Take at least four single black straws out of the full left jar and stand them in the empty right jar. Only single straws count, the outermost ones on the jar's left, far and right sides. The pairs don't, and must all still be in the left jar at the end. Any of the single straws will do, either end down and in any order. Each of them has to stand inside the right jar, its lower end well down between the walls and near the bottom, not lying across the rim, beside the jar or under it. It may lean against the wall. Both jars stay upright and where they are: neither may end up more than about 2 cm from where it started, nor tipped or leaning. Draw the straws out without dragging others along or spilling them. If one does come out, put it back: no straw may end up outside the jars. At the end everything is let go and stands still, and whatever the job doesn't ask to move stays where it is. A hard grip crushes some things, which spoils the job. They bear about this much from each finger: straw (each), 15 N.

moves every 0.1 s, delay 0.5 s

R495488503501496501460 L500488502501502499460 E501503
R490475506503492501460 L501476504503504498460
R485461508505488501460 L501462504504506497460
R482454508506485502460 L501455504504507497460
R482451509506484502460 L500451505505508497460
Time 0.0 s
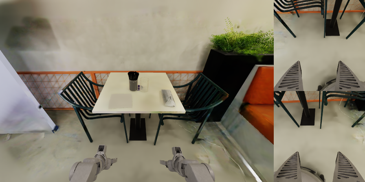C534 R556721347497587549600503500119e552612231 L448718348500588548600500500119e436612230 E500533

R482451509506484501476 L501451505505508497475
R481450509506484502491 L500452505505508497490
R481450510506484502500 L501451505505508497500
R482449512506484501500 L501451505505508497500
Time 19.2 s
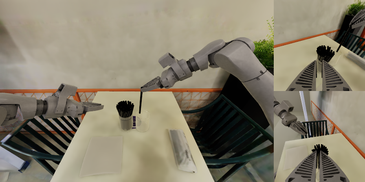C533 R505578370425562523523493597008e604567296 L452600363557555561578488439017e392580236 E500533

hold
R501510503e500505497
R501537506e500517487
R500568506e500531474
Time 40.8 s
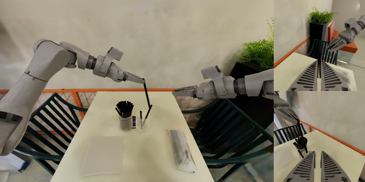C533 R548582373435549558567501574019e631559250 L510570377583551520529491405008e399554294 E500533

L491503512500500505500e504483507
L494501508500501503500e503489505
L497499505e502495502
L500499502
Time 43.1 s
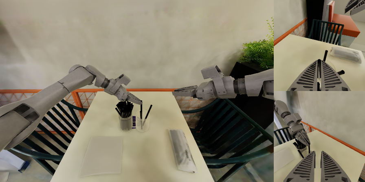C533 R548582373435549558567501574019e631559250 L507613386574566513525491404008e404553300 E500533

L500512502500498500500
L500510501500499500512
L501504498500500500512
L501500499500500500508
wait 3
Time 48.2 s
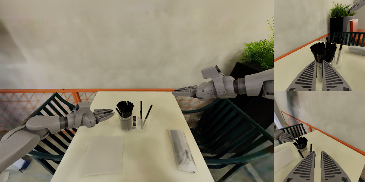C533 R548582373435549558567501574019e631559250 L464621373572536560560510421018e388574240 E500533

L504497503
L502500501500500500490
L501500500500500500490
L501500500500500500495
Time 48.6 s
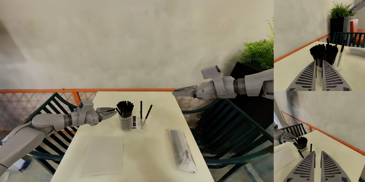C533 R548582373435549558567501574019e631559250 L468620377572536560561510421018e389575242 E500533

hold
hold
hold
L499495498
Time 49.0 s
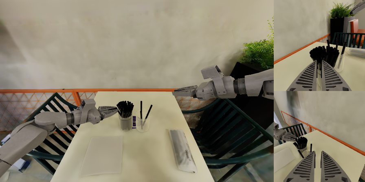C533 R548582373435549558567501574019e631559250 L469620378572536560561511421009e389576244 E500533

L498489496
L495475491
L493464486
L491456482
L491455479
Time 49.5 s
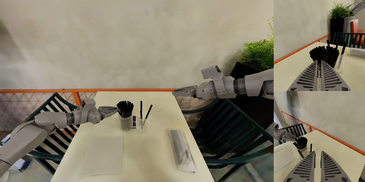C533 R548582373435549558567501574019e631559250 L469619378571536560561511421008e388575243 E500533

L492454478
L492454478
L492453478
L492453479
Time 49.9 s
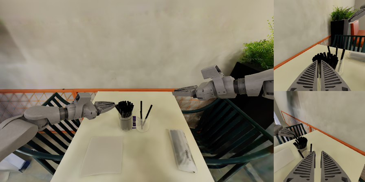C533 R548582373435549558567501574019e631559250 L465603375571535561561512422008e386570239 E500533

L493459481
L494463483
L498480489
L502495496
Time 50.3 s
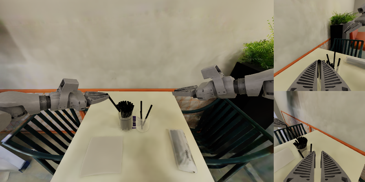C533 R548582373435549558567501574019e631559250 L460582367571535561561512422008e382563233 E500533

L503500498
L503499498
L502499498
L502499498
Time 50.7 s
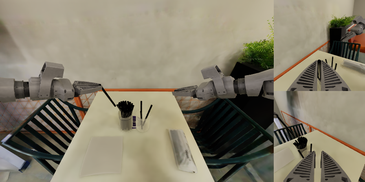C533 R548582373435549558567501574019e631559250 L456567362571536561561511422008e381559230 E500533

L501500499
L501500499
hold
hold
L501499501e500500502
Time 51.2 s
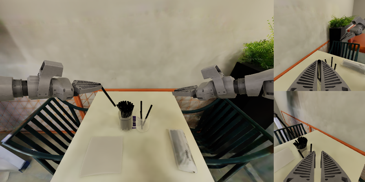C533 R548582373435549558567501574019e631559250 L457567362571536560561511421008e381559230 E500533

L506496505500500498500e500502505
L513492511501499495500e501505511
L517487517501498493500e501507516
L522482521501498492500e502508521
L527479524501498491500e503509527
L532476526500498490500e504508531
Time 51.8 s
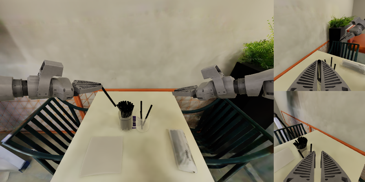C533 R548582373435549558567501574019e631559250 L459567362572535560560510421008e381559232 E500533

L537475527499498490500e505507536
L540475526499498491500e506504540
L544476523498498492500e507501542
L547480520496499494500e508497545
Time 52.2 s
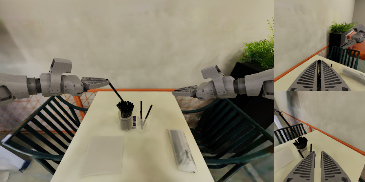C533 R548582373435549558567501574019e631559250 L468562369574527561563503422008e382562240 E500533

L550484516495500497500e509492548
L549487512495500500500e510487548
L548492507495500503500e510483546
L544498502495500505500e511479544
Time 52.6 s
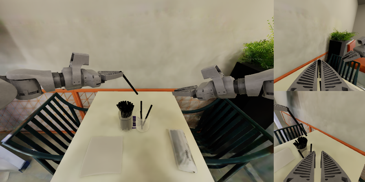C533 R548582373435549558567501574019e631559250 L489556379577520561564488424008e384563257 E500533

L539503499496500508500e511475542
L533509496496500511500e512471539
L525512495497500513500e512468536
L515513495498499515500e512466531
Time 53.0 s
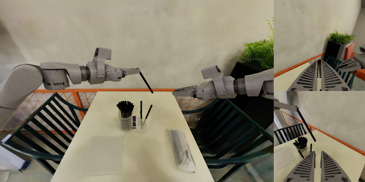C533 R548582373435549558567501574019e631559250 L510556381577528558563480425008e388558275 E500533

L507515495499498516500e511466527
L500514496500498516500e511466523
L494512497501498515500e510468518
L489510499502498515500e508471514
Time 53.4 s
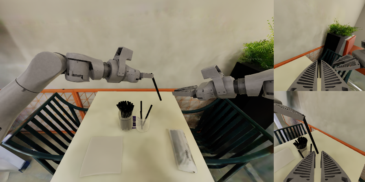C533 R548582373435549558567501574019e631559250 L522564378572543554565483426008e392550288 E500533

L487508500502498513500e508475511
L488505501502499510500e506479508
L490503502501499508500e505484506
L493501502501499505500e504490504
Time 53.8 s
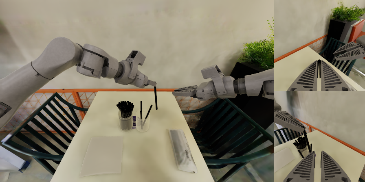C533 R548582373435549558567501574019e631559250 L523574375560560554569496428008e397538297 E500533

L498498502e502496502
hold
hold
hold
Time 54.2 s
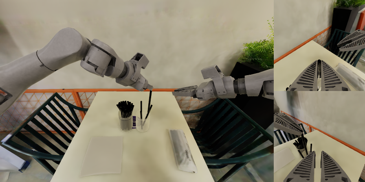C533 R548582373435549558567501574019e631559250 L518578374549568555570507429008e399530301 E500533

hold
hold
hold
L500505502e500502500
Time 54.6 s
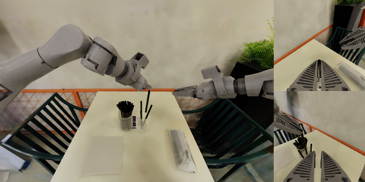C533 R548582373435549558567501574019e631559250 L517578374547568556570509429008e399529301 E500533

L499519504500499500500e500508499
L498536508499498500500e499517498
L498551506499498499500e498524496
L498559503e497528494
L499562497e497529493
L500556493499500500500e499526493
L501545491499501500500e499521493
L501528493e499514495
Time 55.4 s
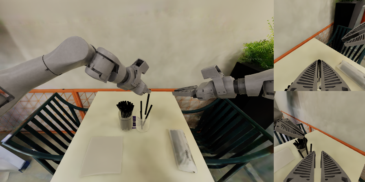C533 R548582373435549558567501574019e631559250 L517589377546568557571510431008e399533301 E500533

L500513497e499506497
L500504500
hold
L499500502
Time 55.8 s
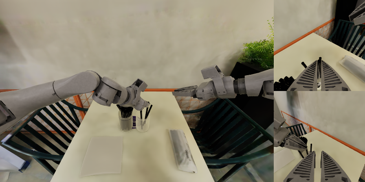C533 R548582373435549558567501574019e631559250 L517610375547568557571509430008e399542299 E500533

L499500502
hold
hold
L500506501
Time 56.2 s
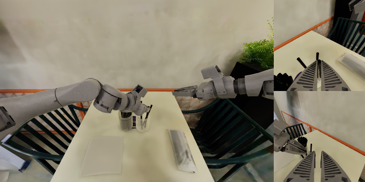C533 R548582373435549558567501574019e631559250 L517614374547568556571509430008e398545298 E500533

L500511502501501500500
L500510501500501500512
L500504500499500500512
L500501501500500500507
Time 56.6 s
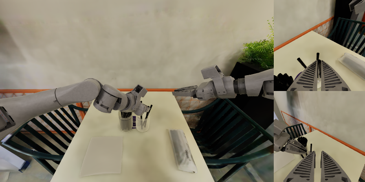C533 R548582373435549558567501574019e631559250 L517614374547568556571509430008e398545298 E500533

hold
hold
hold
L500488499
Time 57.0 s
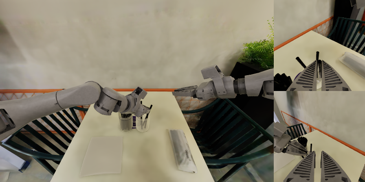C533 R548582373435549558567501574019e631559250 L517616375547568556570509429018e398546297 E500533

L501476499
L491463495
L481458490
L466461484
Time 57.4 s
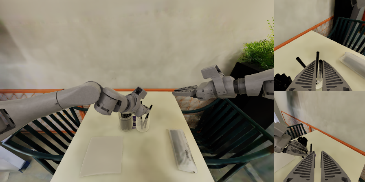C533 R548582373435549558567501574019e631559250 L517616375548568556570509429018e398545297 E500533

L458465480
L454469476
L453469476
L470482486
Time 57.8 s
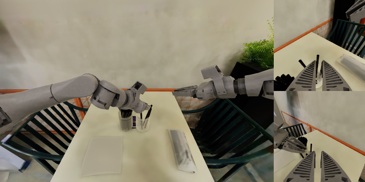C533 R548582373435549558567501574019e631559250 L515604372548568556570508429018e394539294 E500533

L487495497
hold
hold
hold
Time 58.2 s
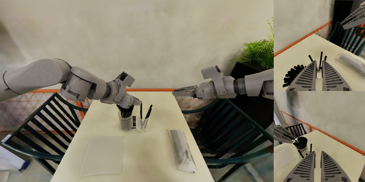C533 R548582373435549558567501574019e631559250 L499591363549567556570508429018e385529281 E500533

hold
hold
hold
hold
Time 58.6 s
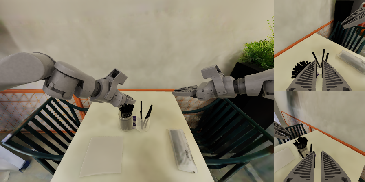C533 R548582373435549558567501574019e631559250 L496589362547568556570509430018e382524274 E500533

hold
hold
hold
hold
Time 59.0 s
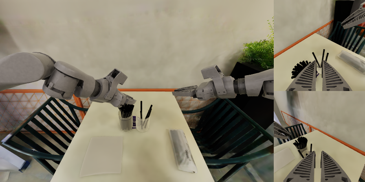C533 R548582373435549558567501574019e631559250 L496589362548568556570509429018e382524274 E500533

hold
hold
hold
hold
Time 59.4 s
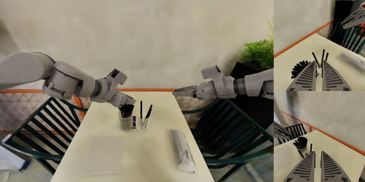C533 R548582373435549558567501574019e631559250 L496589362548568556570509429018e382524274 E500533

hold
hold
hold
hold
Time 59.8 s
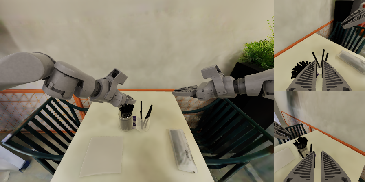C533 R548582373435549558567501574019e631559250 L496589362548568556570509429018e382524274 E500533

done
